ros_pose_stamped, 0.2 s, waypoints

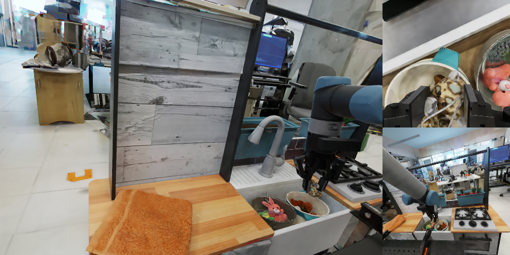R 592 -74 172, -17 -5 -98, 38 92 -11, 30. Camera 266 489 490, 85 -39 -35, -36 -92 15
pose: {position: {x: 0.5922, y: -0.0736, z: 0.1720}, orientation: {x: -0.199, y: -0.976, z: 0.040, w: 0.080}}
gripper: {position: 0.0300}

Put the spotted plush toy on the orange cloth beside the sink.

pose: {position: {x: 0.5954, y: 0.0524, z: 0.1822}, orientation: {x: -0.231, y: -0.972, z: 0.024, w: 0.044}}
gripper: {position: 0.0200}
